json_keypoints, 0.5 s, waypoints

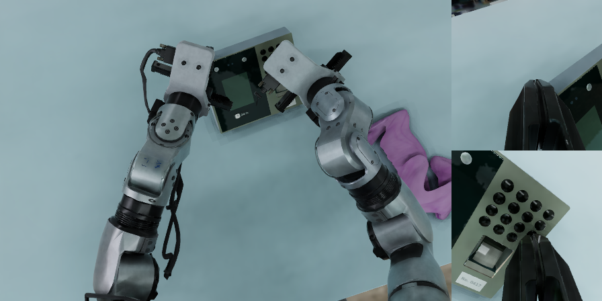R 411 -159 94, 74 9 -66, 46 -79 40, 0. L 449 -34 118, 75 -51 -41, -57 -82 -1, 0. Camera 168 18 847, 18 -5 -98, -27 -96 0
{"right": {"points": [321.5, -170.0, 173.7, 406.0, -151.1, 90.1, 415.2, -166.9, 98.1]}, "left": {"points": [359.1, 27.4, 167.3, 443.7, -42.4, 117.6, 455.0, -25.9, 117.8]}}

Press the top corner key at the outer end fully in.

{"right": {"points": [308.5, -167.0, 167.8, 395.7, -149.1, 86.8, 404.5, -164.9, 95.3]}, "left": {"points": [356.5, 28.1, 158.3, 439.0, -41.0, 104.4, 450.3, -24.6, 104.4]}}
